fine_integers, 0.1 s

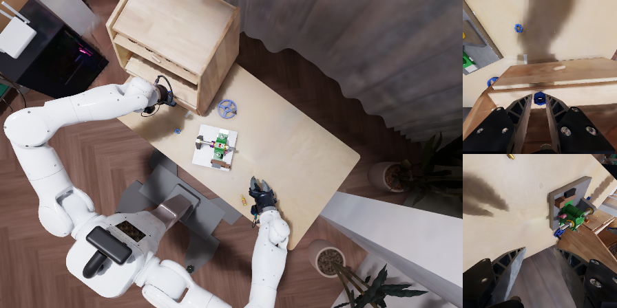R 451 -280 165, 51 53 -68, -18 84 52, 52. L 530 256 205, 35 1 -94, -3 100 0, 21. Camera 429 -148 1280, 4 3 -100, 58 -81 0
45122,-28017,16486,-287,24596,7639,5201,52988,25567,20491,-472,27865,120,2135

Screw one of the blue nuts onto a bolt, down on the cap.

45113,-28002,16478,-293,24596,7634,5083,51274,22471,20685,-106,27938,-21,0
